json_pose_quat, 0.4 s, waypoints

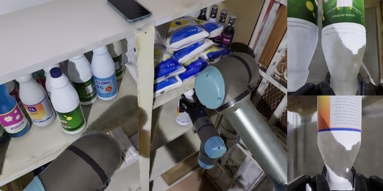R 568 -145 -139, 94 -33 -7, 33 94 1, 43. L 655 519 -122, 98 0 -17, 0 100 0, 48. Camera 20 443 712, 57 -36 -74, -54 -84 0
{"right": {"position": [0.568, -0.145, -0.139], "rotation": [0.674, 0.126, 0.719, -0.112], "gripper": 0.043}, "left": {"position": [0.655, 0.519, -0.122], "rotation": [0.642, 0.002, 0.766, -0.001], "gripper": 0.048}}

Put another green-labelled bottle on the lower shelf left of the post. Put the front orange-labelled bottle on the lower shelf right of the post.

{"right": {"position": [0.574, -0.150, -0.145], "rotation": [0.672, 0.126, 0.721, -0.113], "gripper": 0.004}, "left": {"position": [0.661, 0.519, -0.125], "rotation": [0.641, 0.000, 0.768, -0.002], "gripper": 0.008}}
